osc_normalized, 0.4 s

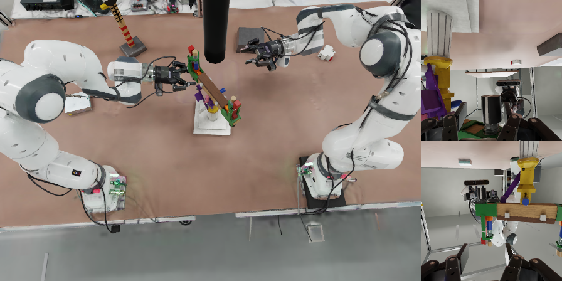R 460 -172 294, -30 94 15, -95 -30 -3, 54. L 409 58 233, 2 -97 -25, 100 1 2, 54. Camera -177 11 1164, 29 -1 -96, -6 -100 0

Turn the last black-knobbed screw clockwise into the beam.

[0.000, 0.000, 0.000, 0.000, 0.000, 0.000, -0.29, 0.003, -0.002, 0.002, 0.000, 0.006, -0.724, -0.28]
